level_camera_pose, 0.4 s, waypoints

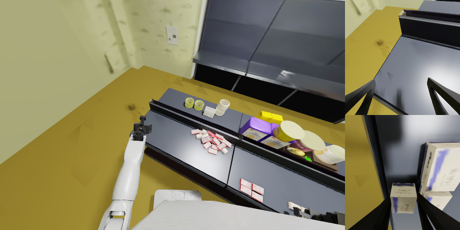R 833 931 -138, 16 98 -8, 44 0 90, 43. L -227 778 452, -6 61 79, 99 14 -3, 89. Base. Camera 955, 0 82 58, 100 0 0
R708733215516598492544500590043 L443695363494561579599514497089 B500500500

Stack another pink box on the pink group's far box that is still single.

R707732216515598492544501590043
